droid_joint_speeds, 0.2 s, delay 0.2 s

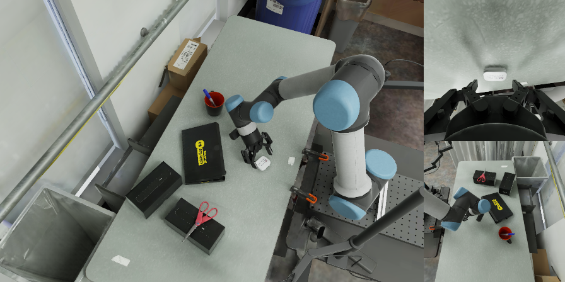R joints -202 -65 115 -101 -88 3, 378 -1 36, -58 27 -77, -43 -90 0, 85. Camera 355 701 1291, 17 -49 -86, -94 -34 0

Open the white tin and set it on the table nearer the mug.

[0.00, 0.01, 0.00, -0.01, 0.00, 0.00, 0.00]
